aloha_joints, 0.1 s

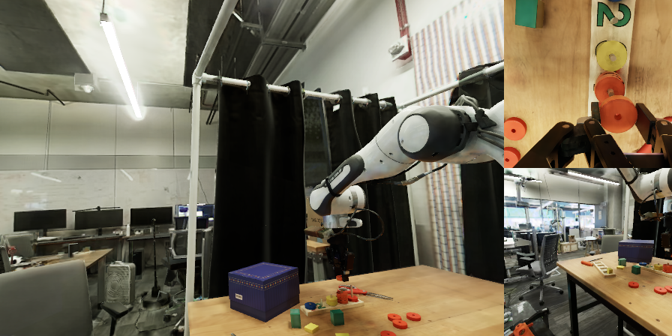R joints -14 29 3 -90 -2 118 88, 672 -137 97, -1 1 -100, 99 -14 -1, 36. Camera -44 499 369, 91 -40 14, -40 -92 -5
[-0.247, 0.498, 0.057, -1.570, -0.042, 2.058, 1.532, 0.43]

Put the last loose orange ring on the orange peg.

[-0.238, 0.503, 0.057, -1.599, -0.044, 2.094, 1.543, 0.00]
